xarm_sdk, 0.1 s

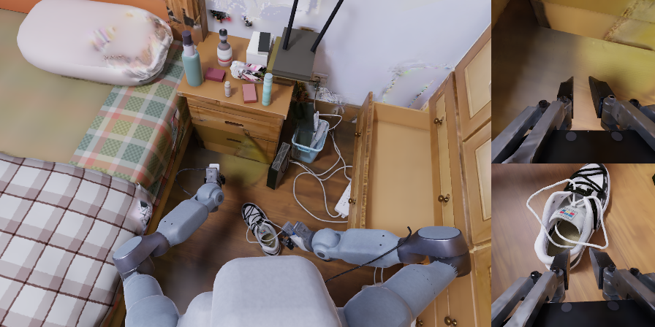R 353 -142 140, 32 39 -86, 77 -64 -1, 25. L 659 133 150, 67 -3 -74, -4 -100 0, 20. Camera 27 38 1448, 47 -3 -88, -5 -100 1
right.set_servo_cartesian([352.8, -142.5, 139.5, -179.4, -30.3, 49.8])
right.set_gripper_position(212)
left.set_servo_cartesian([659.4, 132.5, 150.5, 179.9, -42.3, -2.1])
left.set_gripper_position(164)

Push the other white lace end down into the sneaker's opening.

right.set_servo_cartesian([361.8, -150.4, 136.7, -179.5, -30.3, 58.8])
right.set_gripper_position(207)
left.set_servo_cartesian([659.7, 132.6, 150.7, 179.9, -42.3, -2.1])
left.set_gripper_position(166)
